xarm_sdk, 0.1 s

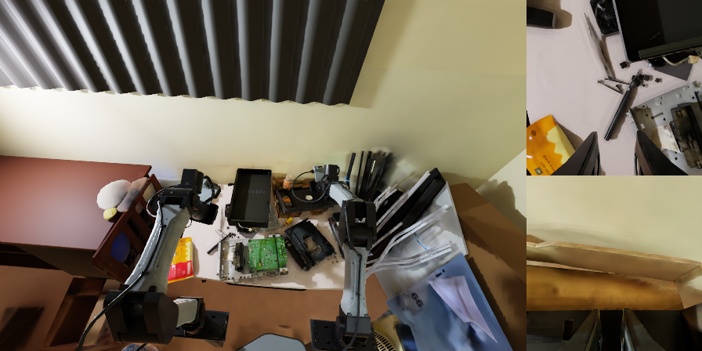R 620 -197 28, 64 23 -73, 31 -95 -3, 15. L 291 238 206, 40 -10 -91, -21 -98 1, 24. Camera -103 31 853, 68 3 -73, 7 -100 2
right.set_servo_cartesian([620.2, -197.2, 28.2, -177.8, -42.8, 16.4])
right.set_gripper_position(131)
left.set_servo_cartesian([291.4, 238.2, 205.9, 179.4, -24.2, -12.0])
left.set_gripper_position(209)

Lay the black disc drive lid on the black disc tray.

right.set_servo_cartesian([630.3, -192.8, 57.5, -177.5, -46.5, 16.7])
right.set_gripper_position(113)
left.set_servo_cartesian([291.3, 237.9, 206.2, 179.3, -24.2, -12.0])
left.set_gripper_position(207)
